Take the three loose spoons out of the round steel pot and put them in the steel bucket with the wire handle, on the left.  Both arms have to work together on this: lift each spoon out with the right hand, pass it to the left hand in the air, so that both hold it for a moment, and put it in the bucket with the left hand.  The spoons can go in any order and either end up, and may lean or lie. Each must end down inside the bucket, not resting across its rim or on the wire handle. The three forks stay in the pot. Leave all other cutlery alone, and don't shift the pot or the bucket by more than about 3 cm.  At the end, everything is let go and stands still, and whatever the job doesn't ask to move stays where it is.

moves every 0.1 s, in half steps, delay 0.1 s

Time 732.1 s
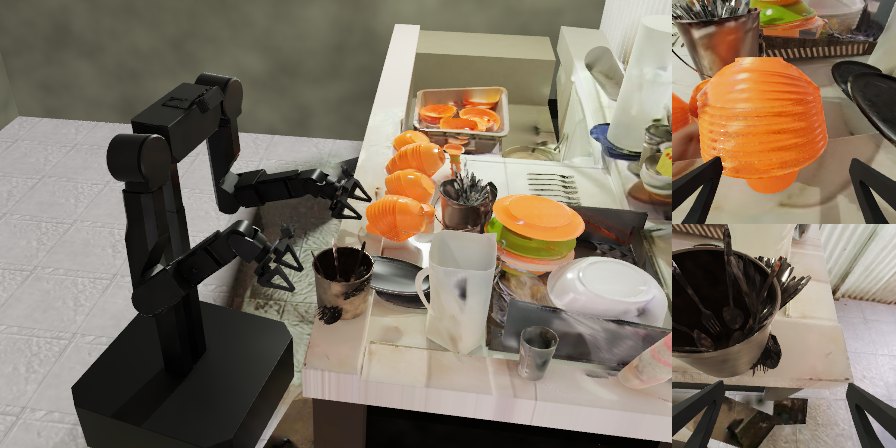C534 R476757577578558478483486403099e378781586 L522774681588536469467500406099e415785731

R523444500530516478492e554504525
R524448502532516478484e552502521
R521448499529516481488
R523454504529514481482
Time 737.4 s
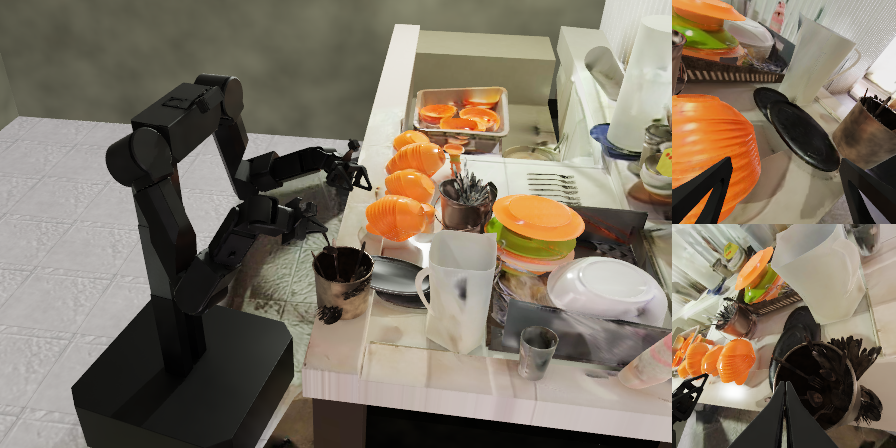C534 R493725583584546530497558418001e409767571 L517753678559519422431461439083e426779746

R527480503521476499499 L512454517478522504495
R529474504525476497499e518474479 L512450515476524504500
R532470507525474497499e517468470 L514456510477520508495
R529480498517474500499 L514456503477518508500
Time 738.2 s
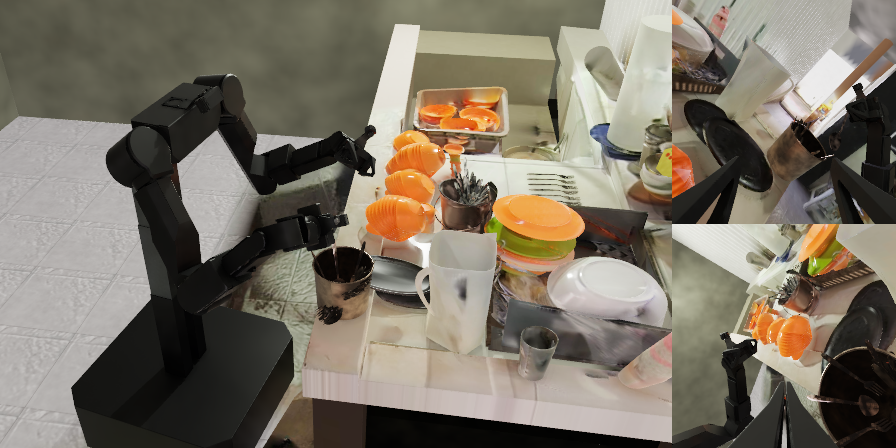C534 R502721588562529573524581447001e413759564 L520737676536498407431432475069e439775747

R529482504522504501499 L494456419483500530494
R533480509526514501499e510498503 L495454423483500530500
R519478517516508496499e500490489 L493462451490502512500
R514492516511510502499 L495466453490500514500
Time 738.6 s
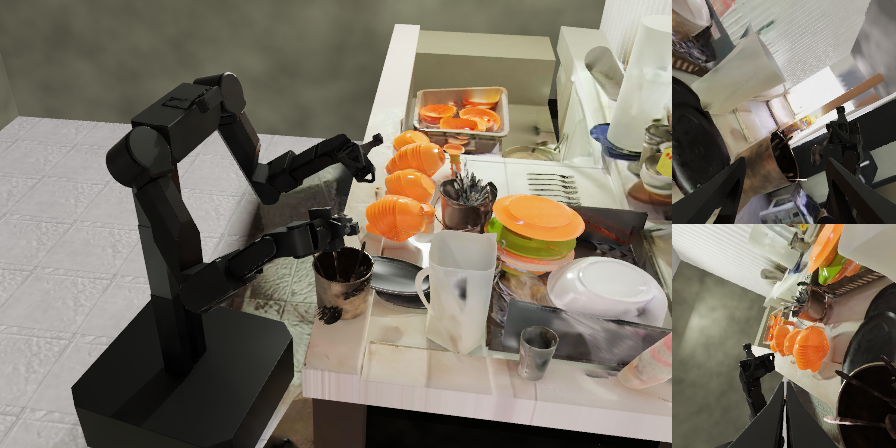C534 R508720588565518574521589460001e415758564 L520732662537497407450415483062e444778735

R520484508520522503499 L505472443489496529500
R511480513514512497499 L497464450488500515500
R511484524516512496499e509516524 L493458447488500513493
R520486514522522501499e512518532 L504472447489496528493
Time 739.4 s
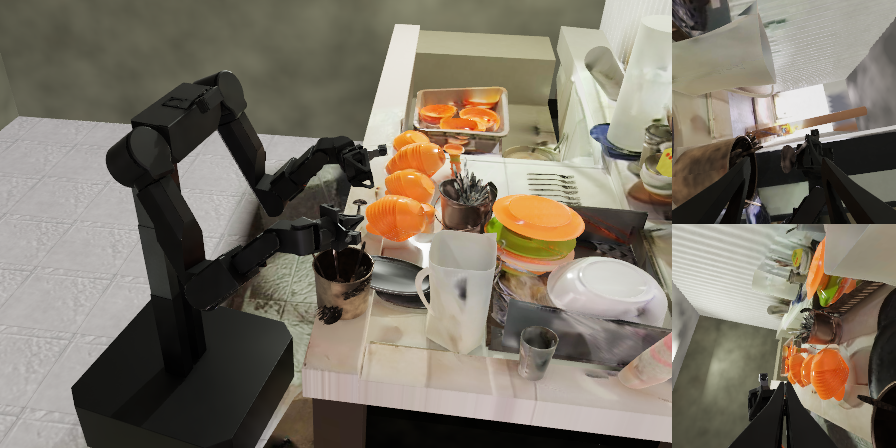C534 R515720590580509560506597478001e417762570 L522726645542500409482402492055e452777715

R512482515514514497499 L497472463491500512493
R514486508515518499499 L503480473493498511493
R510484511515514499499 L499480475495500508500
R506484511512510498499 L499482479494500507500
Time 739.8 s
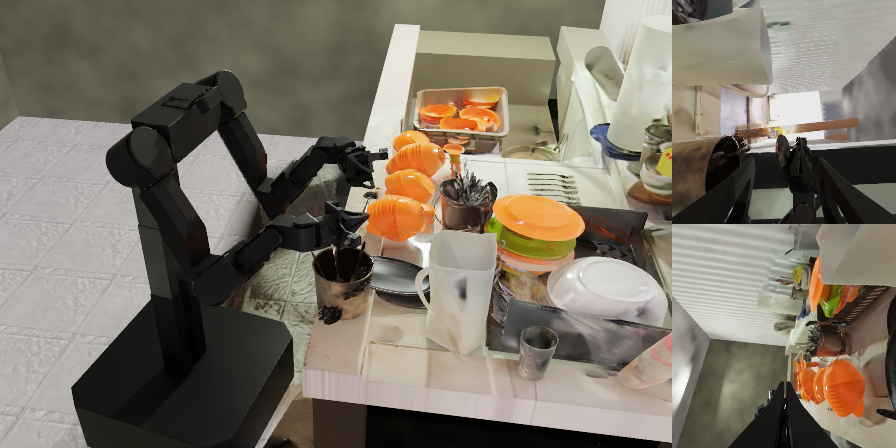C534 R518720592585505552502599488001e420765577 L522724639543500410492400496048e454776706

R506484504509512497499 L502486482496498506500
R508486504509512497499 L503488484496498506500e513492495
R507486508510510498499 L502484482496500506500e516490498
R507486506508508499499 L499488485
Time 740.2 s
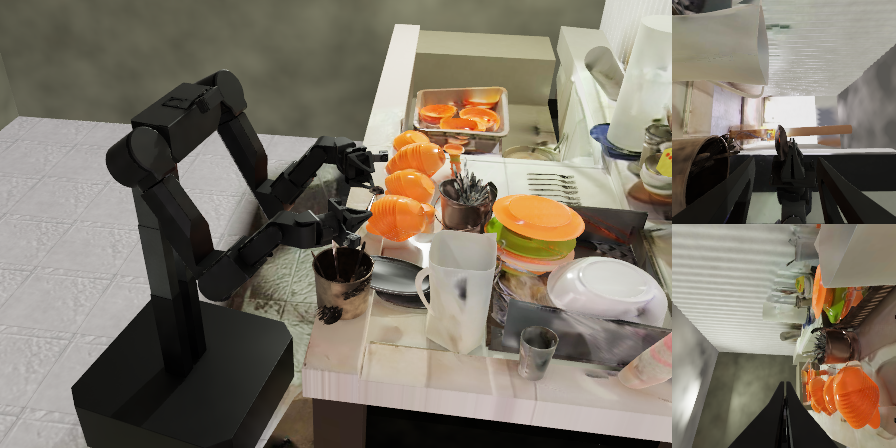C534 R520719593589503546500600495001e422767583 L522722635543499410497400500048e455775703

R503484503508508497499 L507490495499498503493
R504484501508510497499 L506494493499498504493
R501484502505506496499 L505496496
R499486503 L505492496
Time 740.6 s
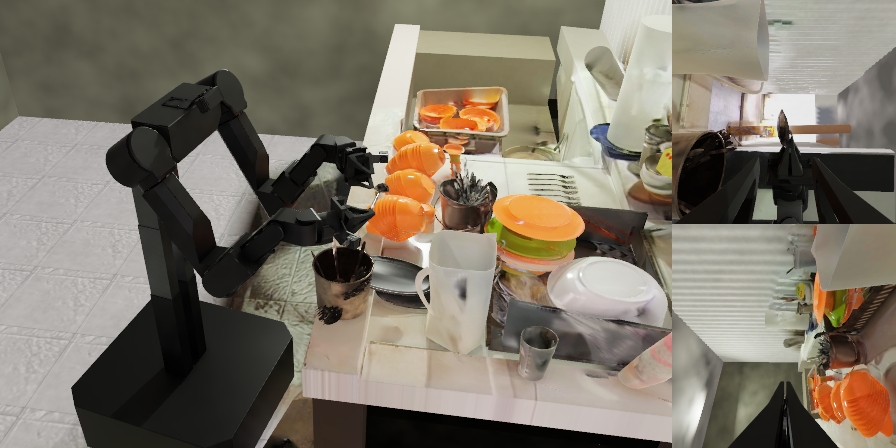C534 R522719594591502542499600500001e424767587 L522721634543500410500400499041e457774702

R497488497 L502496495
R497488497 L503496497
R497488497 L503496497
R497488497 L503496497
R498492501 L501496497
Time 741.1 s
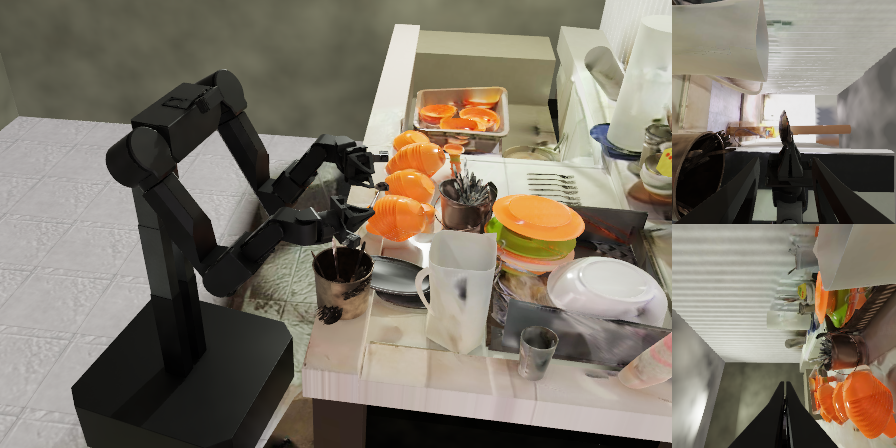C534 R521718594591501542499600500001e424768587 L522721634543500410500400500041e457774702

R499494503
hold
hold
hold
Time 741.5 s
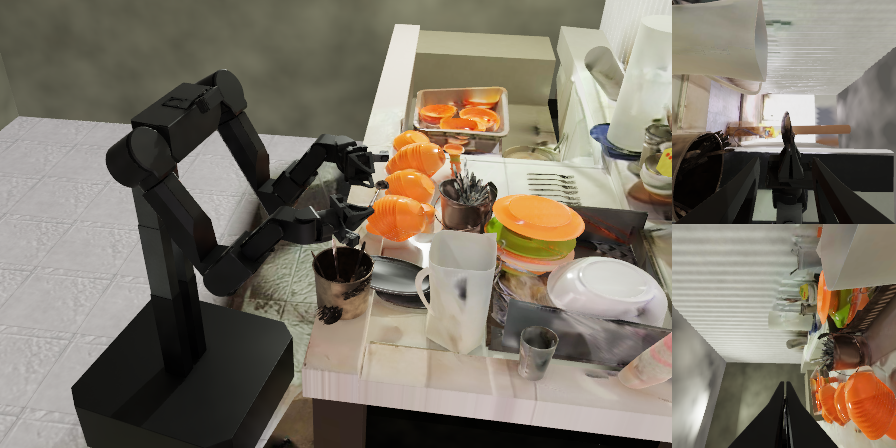C534 R521718594591500541500600500001e424768588 L522720633543500410500400500041e458773701

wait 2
L512500485
L522500473
L514502476
L511502477500502500494
L512504481500500500494
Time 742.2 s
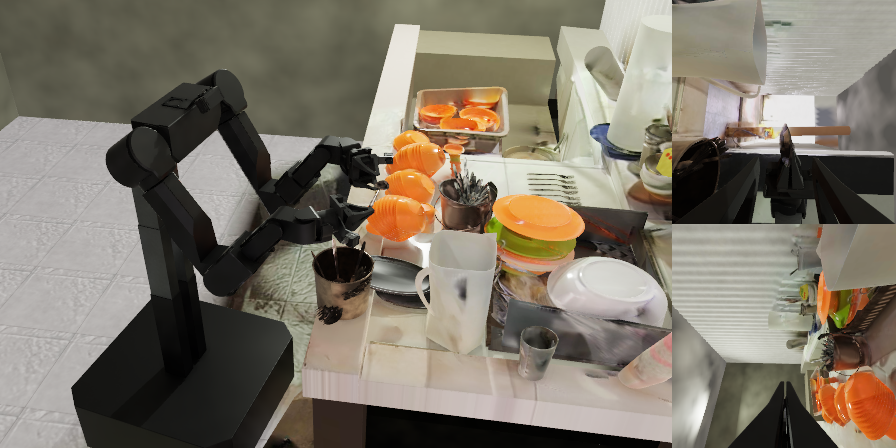C534 R521718594591500541500600500001e424768588 L525720630544500410500400500039e459772699

L513504476e517490506
L508500480e518492515
L503504486504504499494
L512506498504498499494
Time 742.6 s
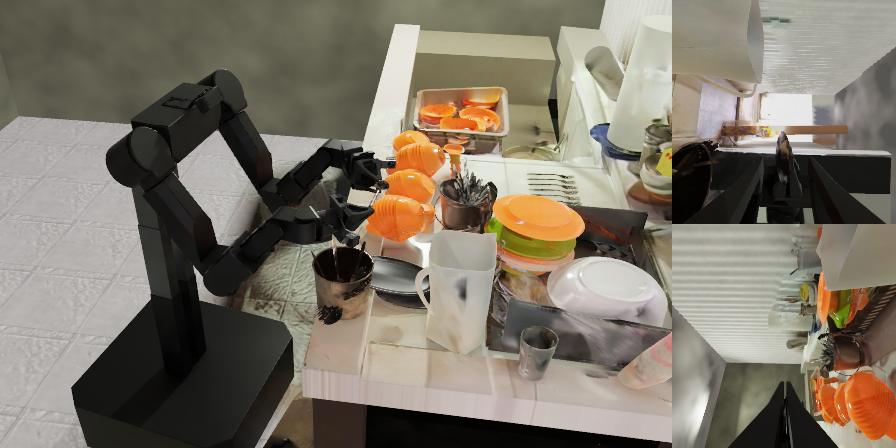C534 R521718594591500541500600500001e424768588 L526720624543499410501400501033e461771698

L511506494
L508502493
L508502493500502500494e514494514
L506502493500500500494e515494518
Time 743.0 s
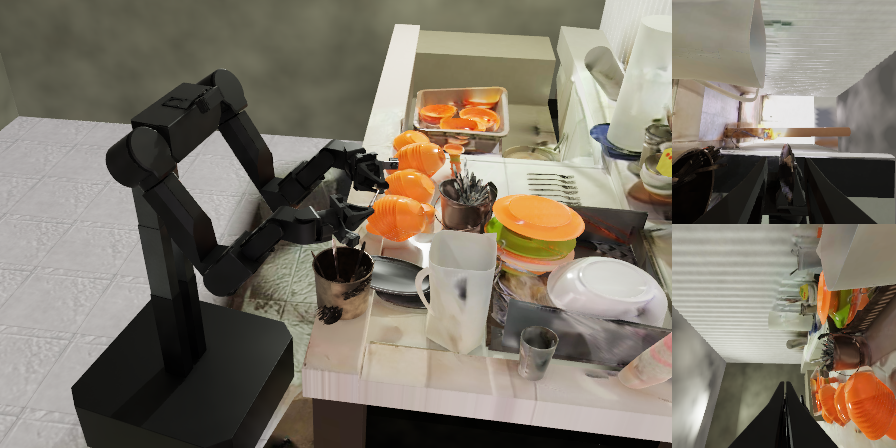C534 R521718594591500541500600500001e424768588 L529720623544500410501400501027e462770698

L503506497504500499475
L504506505504500499478
L502502506502500499490
L505502507502500499490
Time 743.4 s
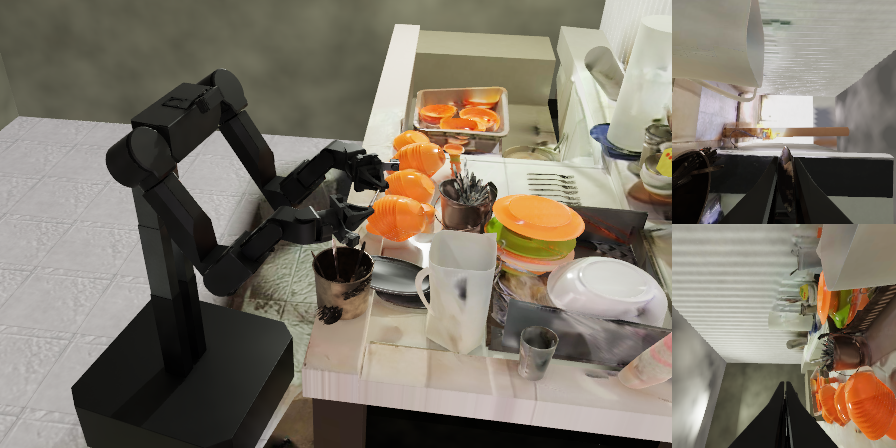C534 R521718594591500541500600500001e424768588 L529720622543499410501400501012e464769699

L502502506502500499490
L505502507
L502502506
L502504506
L502504506
L502504506
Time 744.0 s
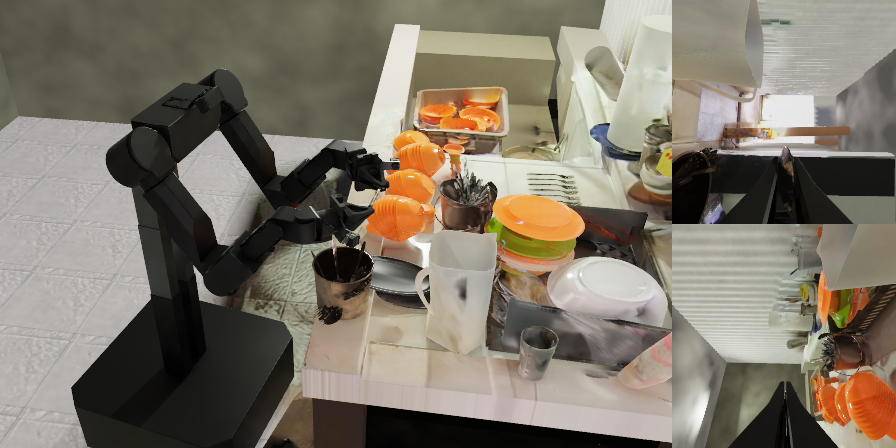C534 R521718594591500541500600500001e424768588 L529720622543500410500400501012e464769699

L501504504
hold
hold
R502500499500500500515
R502500499500500500515
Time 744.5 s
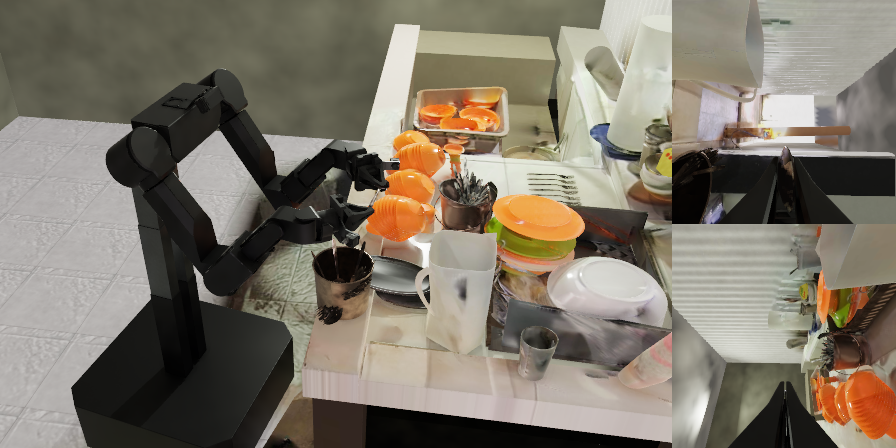C534 R521718594591500541500600501002e424768588 L529720622543500410500400500012e464769700

R502502499496498499532 L503500509
R502504499493496498522 L505498513502500499490
R501510497489492498511 L517500528507500495490e522488537
R503514497483488500500 L524498538511498494491e529482549
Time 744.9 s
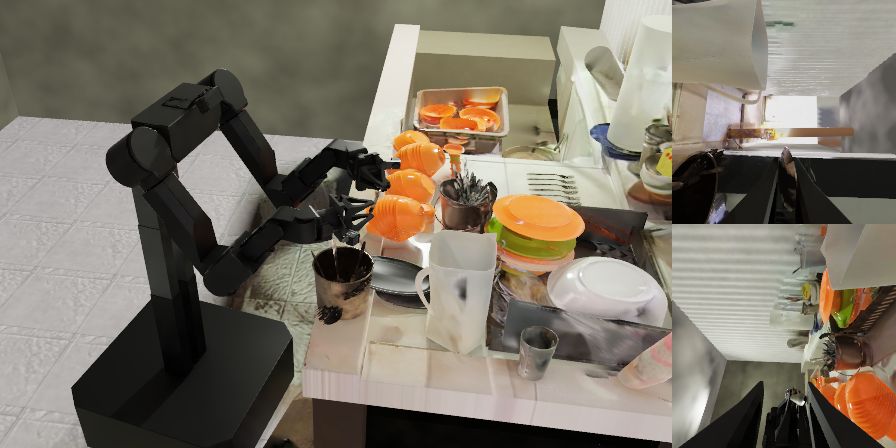C534 R521717595590499543503600498035e424767587 L530721624543502410500400498011e466768703

R503518490477486500500 L541498555522494490491
R506520493473484497500 L541490549526498489491
R509512495483490500500 L529490528518500491491
R509510495483488500500 L534494528520498491491
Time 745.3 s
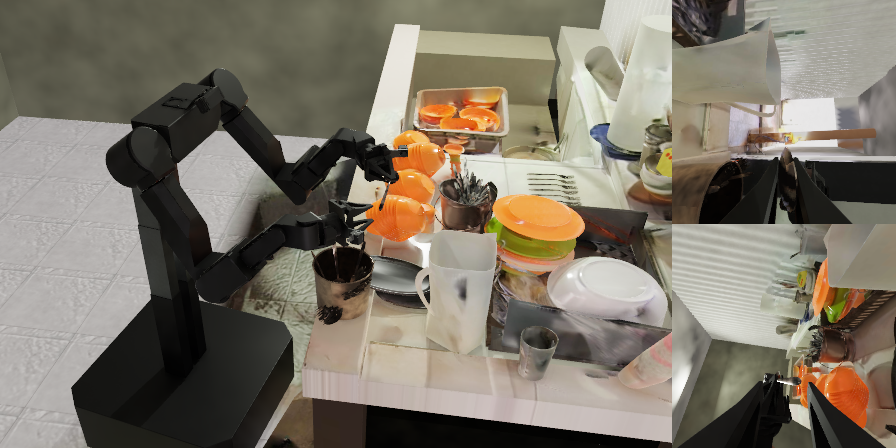C534 R521720594586503551506599484036e421766579 L537721636546511412495401484011e472763715

R506508500477482496500 L538502535526498490491
R508512493481490501500 L533496526521498492491
R509514488481490501500 L542494538522494490491
R506510500475482494500 L543498537528496490491
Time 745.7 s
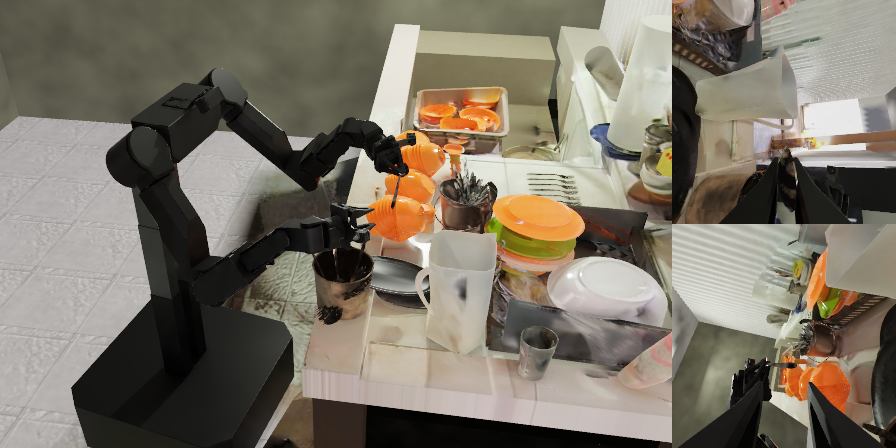C534 R521722594581508558510596473036e420762574 L544721643549522416489405469011e479755725

R508510493482490498500 L530500525523500494491
R509512488483492500500 L541492536522496490491e522460526
R505514496476484498500 L541500536528498490491e523458528
R507510491481488501500 L532502523519500495491
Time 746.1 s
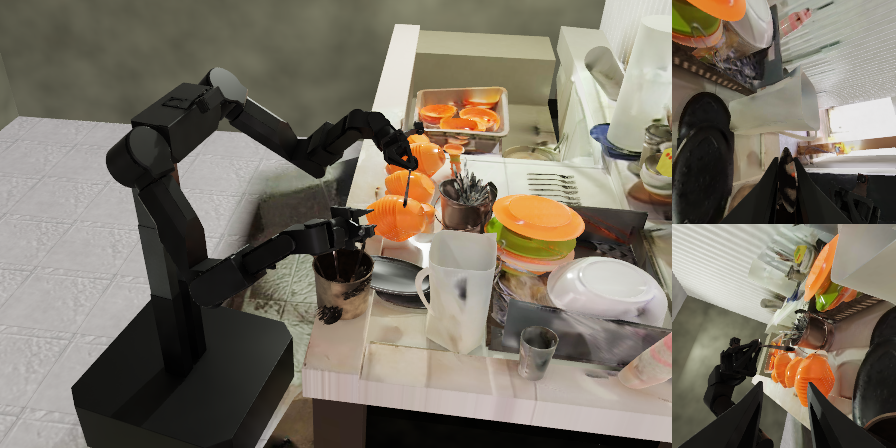C534 R522723594576513564518590461036e420759569 L551722651553534422485414452011e483748732

R508510486480490499500 L541494536522496490491
R506512493475486496500 L544500539528496490491
R505514492483490500500 L535498532523496492491
R506510487483490500500 L538496535523496492491
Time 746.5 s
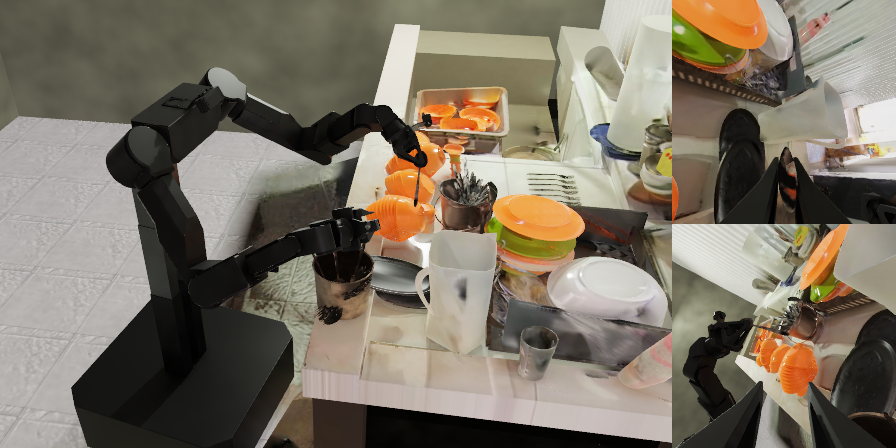C534 R522725593570520568525584451036e421755564 L559722659557543430481424438011e487739738

R505514492476484498500 L541502536528498490491
R507510491480490499500 L536500529521498494491
R508508486482490498500 L540496539521496494491
R503514490475484496500e503458467 L543500537528498490491
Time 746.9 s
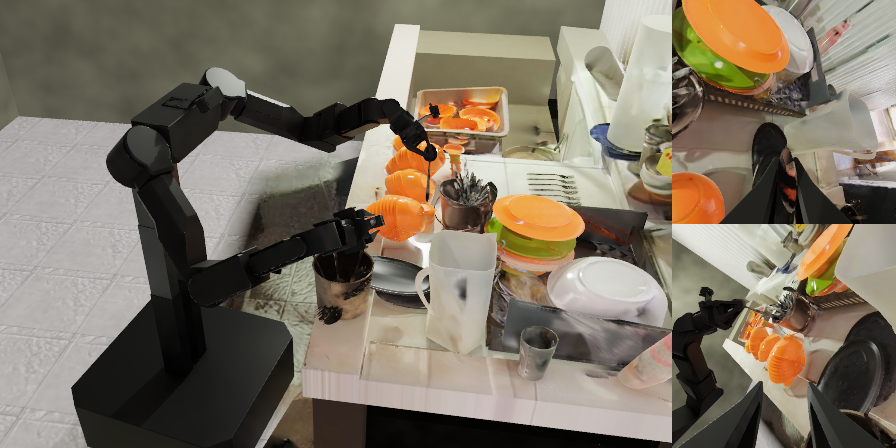C534 R522726593565526572532576443036e422750561 L566722667561550439478437426011e489731744

R509512488481492501500e502458465 L537500531523496492491
R505512485481490501500 L540500539523494494491
R503514490478484497500 L543500537528498490491
R505514492485490499500 L534498530521498492491
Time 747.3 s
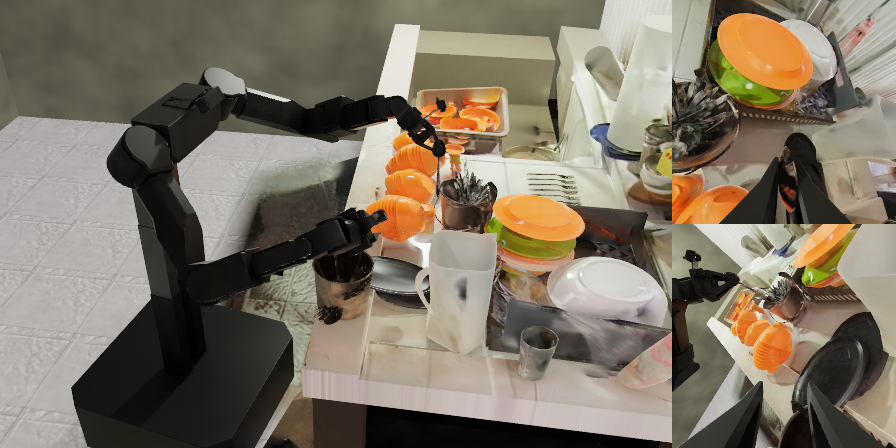C534 R523729592559535573540565436036e423745556 L574722674566556450475453415011e490724746

R507514485483490500500 L539498541521494494491
R506522483476486498500e507450472 L545502541531496491491e509476497
R510516481483492500500e504450471 L537500531521496494491e508482493
R504518477481490501500 L535512526516496496491
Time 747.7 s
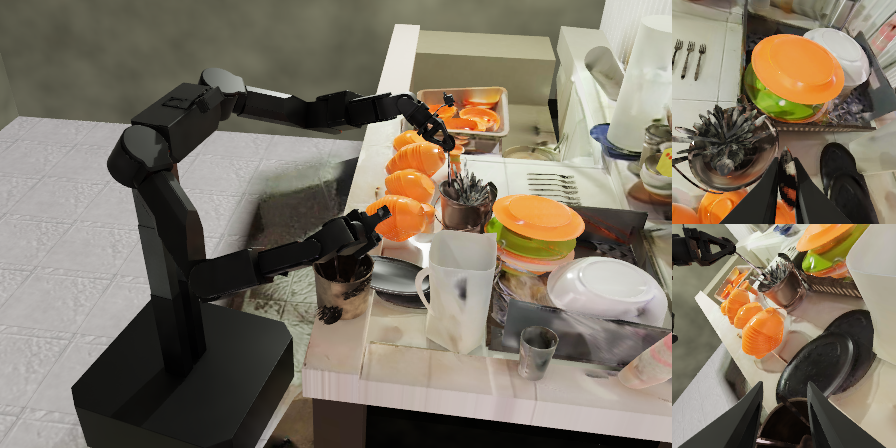C534 R524732592553544573548555432036e425739554 L582722684572559463476472407011e492719748

R506526481475484496500 L540522528524498491491
R511530483471484498500 L546542532527496492491
R513528483474486499500e521448488 L542556527521496494491
R508518486485492499500e512456485 L526544512513496500491
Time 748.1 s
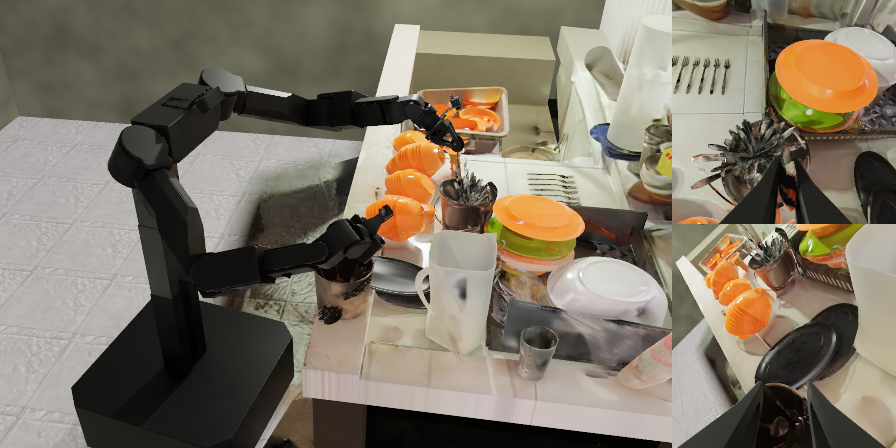C534 R525736589547553570559540430036e427732552 L590727690577559474476487404011e492717747

R505520483485494501500 L515554495507498502491
R501522478485492499500 L517562488508500499491
R505518483488496502500 L508558480508502504491
R505514492492498501500 L502566476506504504491
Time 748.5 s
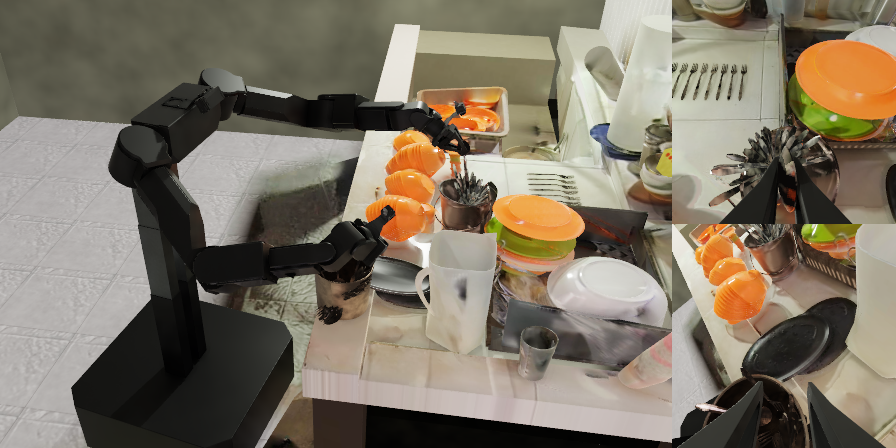C534 R525740588544559568564533430036e430727551 L594733694579558480480494402011e493717746

R501516497493496498500e504478492 L505554479504504501491
R501516497e502476493 L504552482
R498516494495498504500 L501548480504502505491
R498510488 L500542477
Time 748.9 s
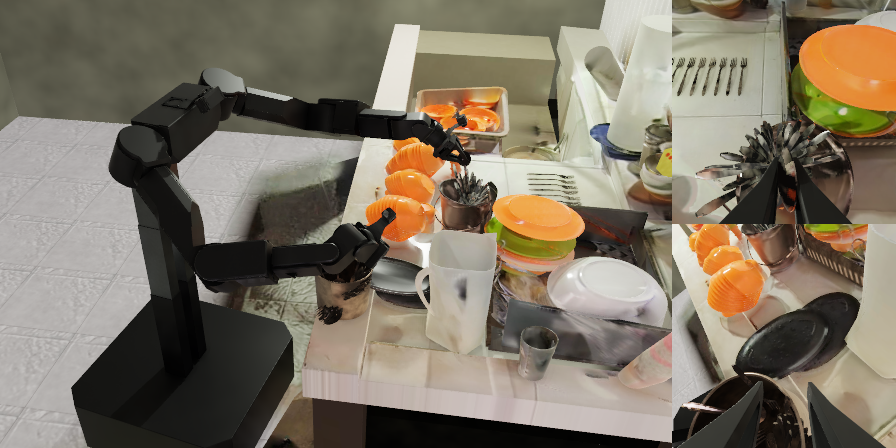C534 R526744589542562566566529431036e431725551 L596741694579558481479497402011e493719744

R499510492 L500538477503502501491
R498508494 L499534479
R496512495 L498534477
R496516495 L499530479503502503491
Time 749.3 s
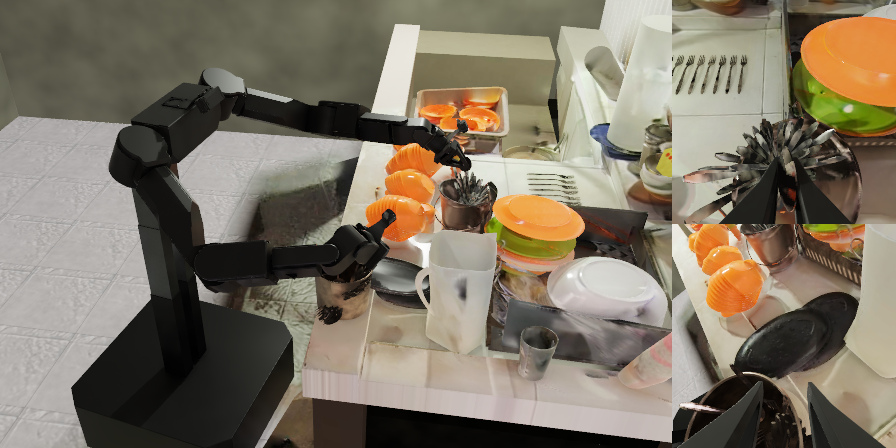C534 R526744589542562566566529431036e430725551 L597745693580558482480498402011e493720742

R496516495 L498532477
R496516495 L497528475
R494518496 L496526478
R494520496 L497526480
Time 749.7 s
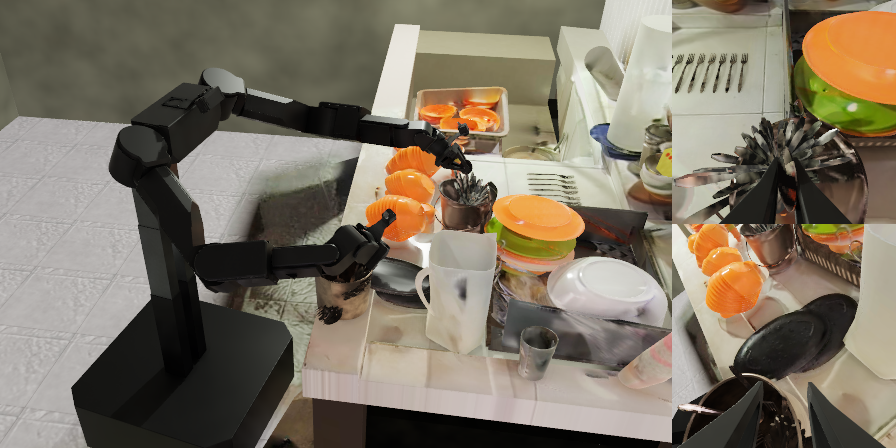C534 R526744589543561566566529431036e430725551 L598747693580558483480499402011e494721741

R494518496 L494522479
R494520496 L494520477
R494518496 L494518477
R494518496 L494516477
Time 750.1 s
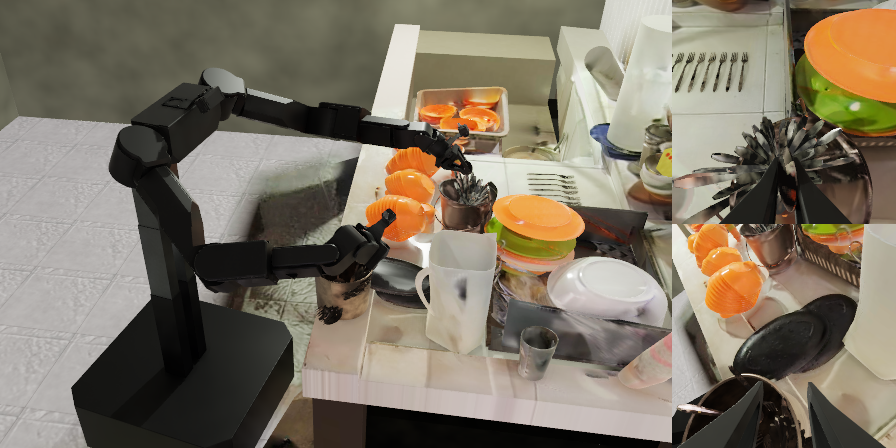C534 R526744589543561566566529431036e430725551 L598748694580558484481499402011e494721741

R494518496 L494516477
R494516496 L495514481
R496510495 L497508492
R498504494
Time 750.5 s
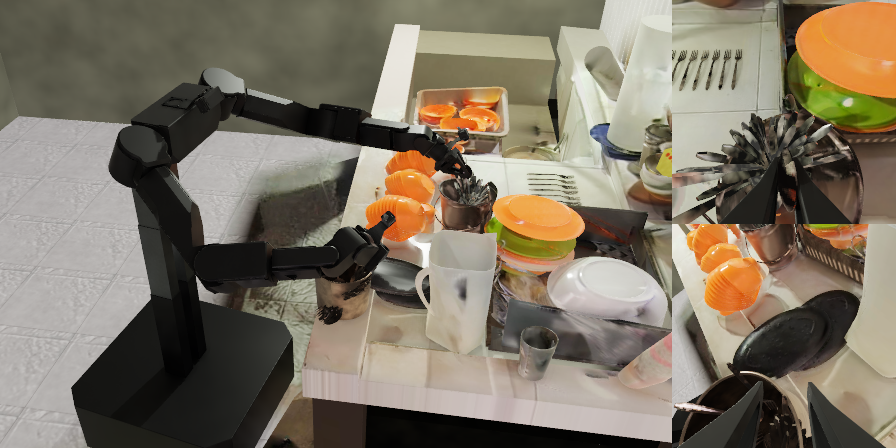C534 R526746589542562566566529431036e430725550 L597750691579559482479499402011e494722740

Re498492494
hold
R501496497
R503488501
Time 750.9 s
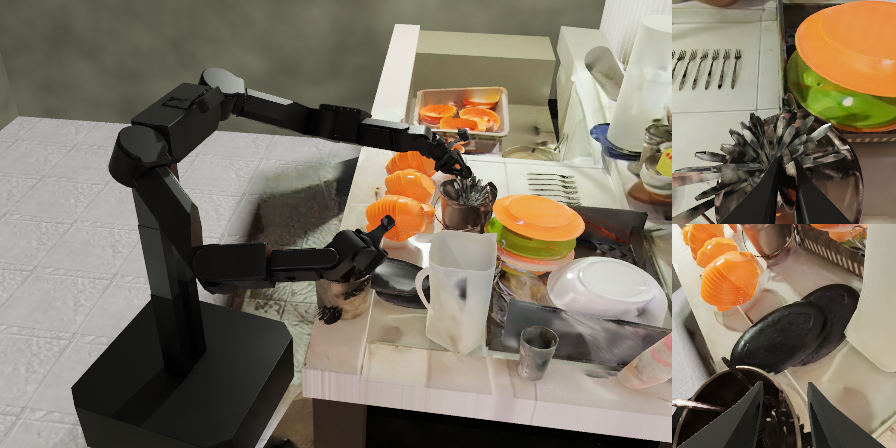C534 R525749589541563565565529430036e430725550 L597750690579559482479499402011e494722740

R503490503
R501492504
R501494502
R501494502
R503494501
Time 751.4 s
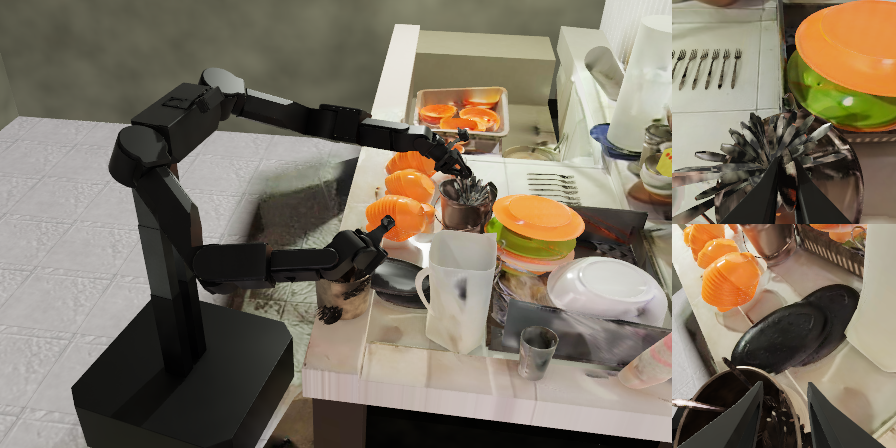C534 R525748589541563566565530430036e430725550 L597750690579559482479499402011e494722739

R500506506 L503516501
R497520510 L503534501
R494534513 L503550501
R493542515 L502554493
R489548517497498503492 L503542490
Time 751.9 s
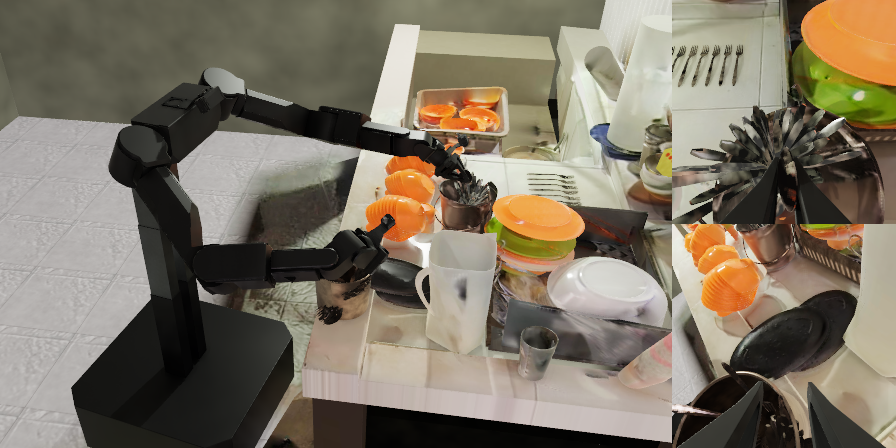C534 R526748589544561566565529430036e430726550 L598756692579559483479499402011e493724739

R487546517497496503492 L504532492
R491534516499496503492 L502522495
R494526513 L500516494
R495524508499498503474 L499508492500500500525
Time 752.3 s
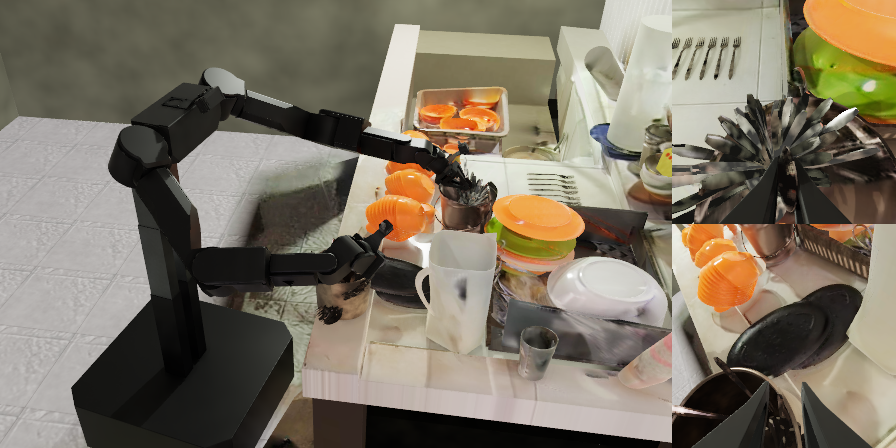C534 R525752590543561566565529430025e429728550 L599762692579559483480499402011e493726737

R494524507499498503477 L498502490500500500525
R494522507498500505491 L498500488500502500520
R494522507 L498500490
R495522508 L498500490
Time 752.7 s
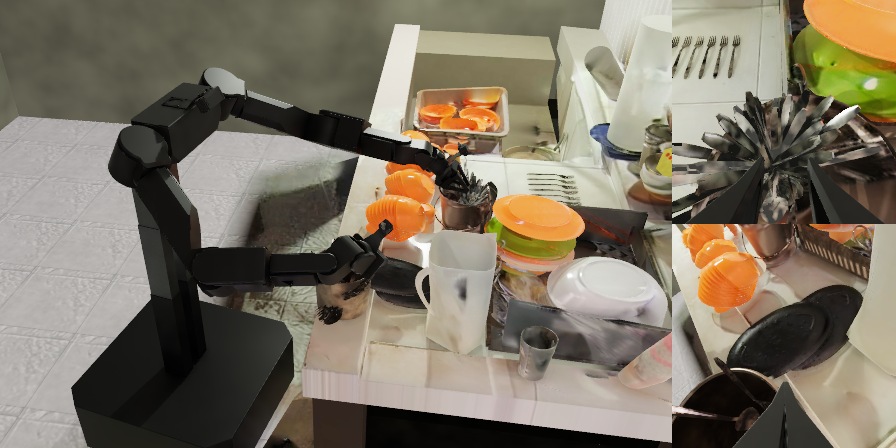C534 R525753590544561566565529430000e429728550 L599762692579559483480500402033e493726736

R495516508 L499500492
R498508505 L500500494
R501490504 L495488498498500501507
R501480504502500499500 L492476503496500501507
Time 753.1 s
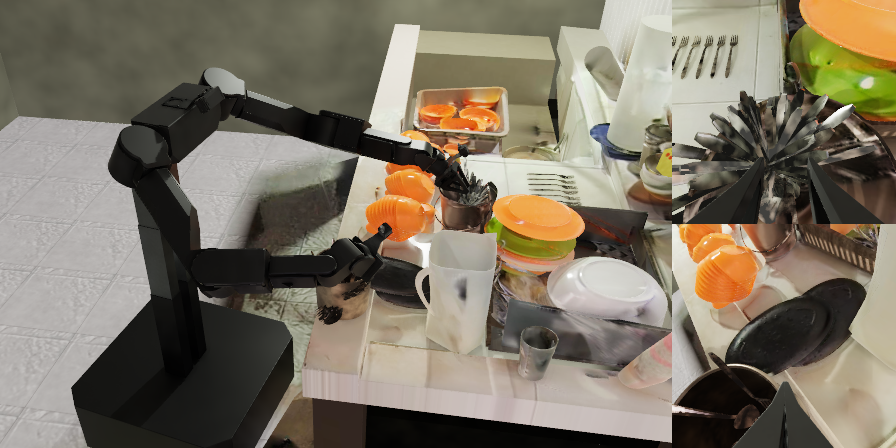C534 R524755590542563565565529430000e428729551 L599763691579559483479499402035e493726736

R501452504508504499500 L482442502492502501504
R501428502512506498500 L476420509489502500500
R496402506516510496500 L468398512482502498500
R489386498521516499500 L459394504477504502500
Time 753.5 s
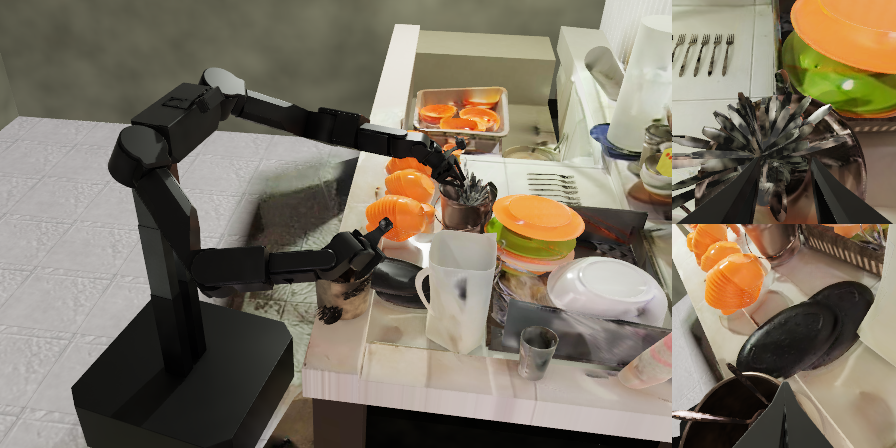C534 R524750593542561567562536430000e428729550 L594755690576561480479495402039e492725741

R478380499522516496500 L449408478474508503500
R476388504525518497500 L444426469470506505500e481522524
R477410508525516497500 L440454458469506507500e481538511
R481428507524514496500 L442468451466506506500
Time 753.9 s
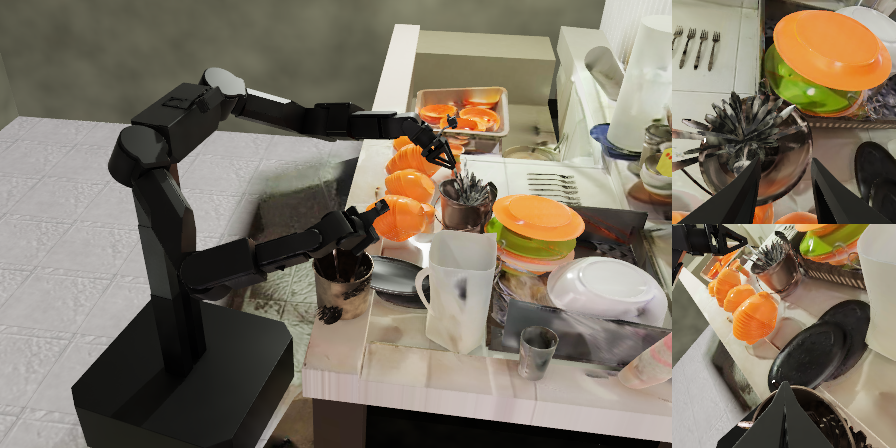C534 R521731593551551570550549428000e423728546 L584740687572561467478476406039e489726747

R485460501519510499500 L455476459476508504500
R490480497518512502500 L456474454476508504500
R496482495524518502500 L449472453469504507500
R492484496519512499500e485528505 L455476459474506505500
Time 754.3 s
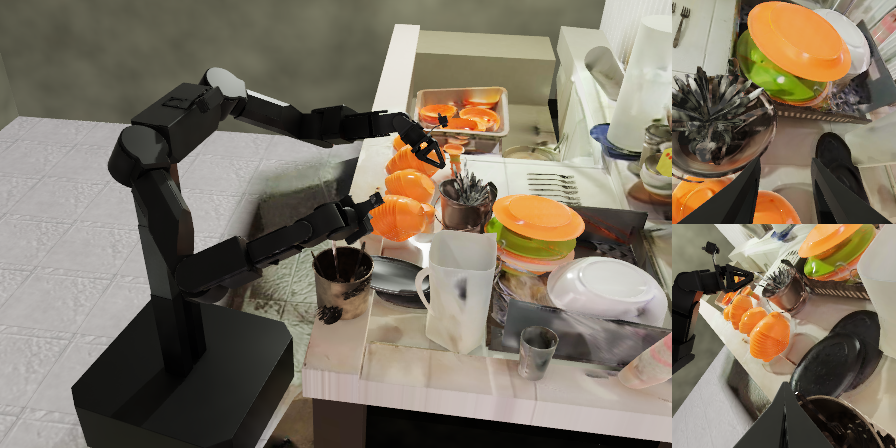C534 R520724595557541571542559431000e420730545 L575737680568558455478457412039e487732748

R494488496518512502500 L453478453476508504500
R501484496524516502500 L449474455469504507500
R498486501519512499500 L455474459474506503500
R498488505520510501500 L452476456474508505500
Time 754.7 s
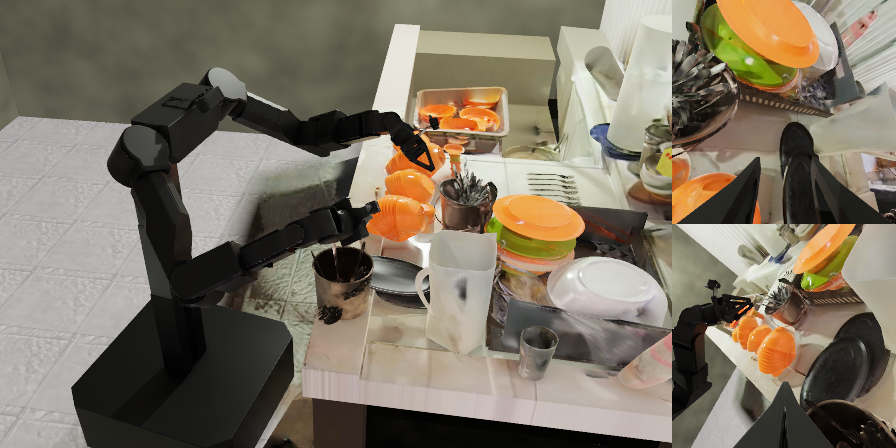C534 R520723593564534569533568435000e417735546 L566735672563553443479441422039e484738745

R500486506524514502500 L448472457469504509500
R498486507519510499500 L457474465476504504500
R496488512521508499500 L453476458476506504500e483544466
R502484506526514501500 L449474459469504507500e479552459
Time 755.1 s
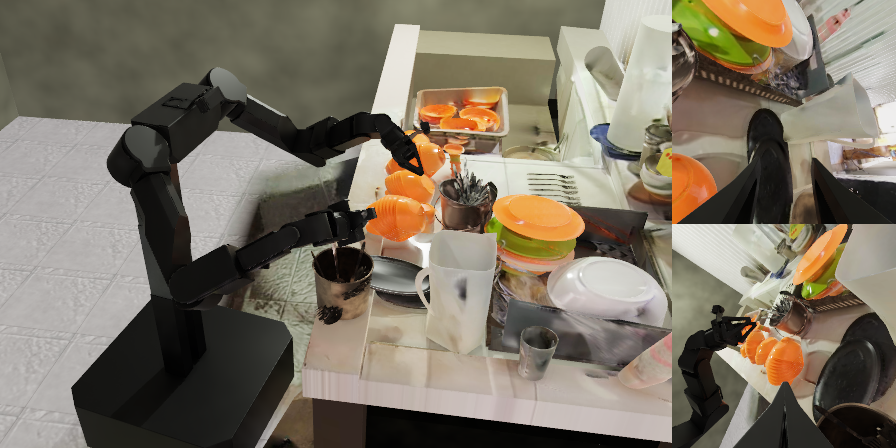C534 R520722593570527566526576441000e415739547 L558732664558547433481428433039e482745741

R498486507520510501500 L453476460472506504500
R496486508520510501500 L451478460474506505500
R499484504526516501500 L451472465471502508500
R498488507521510499500 L455472465474504505500
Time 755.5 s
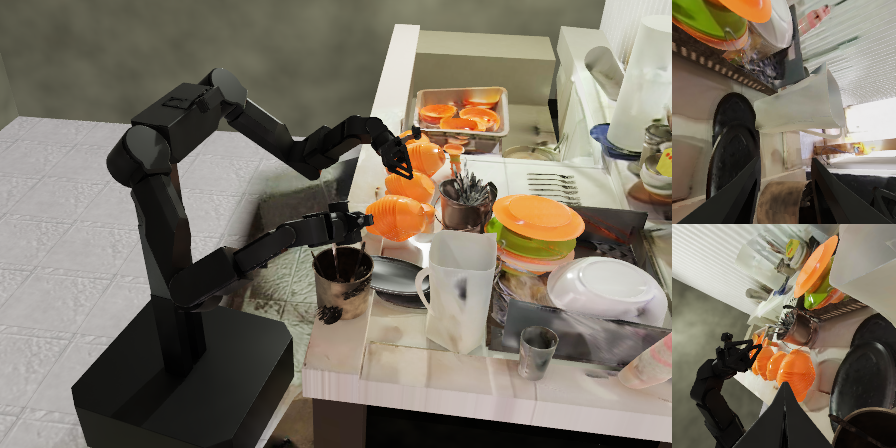C534 R521721593577520561518585450000e414743550 L549730656554537425485416448039e478753734

R497490510521508499500 L451476458474506505500
R501486502524516502500 L451476465469504509500
R497486503520512501500 L456478467472504506500
R497486510523510500500 L453478466474504505500
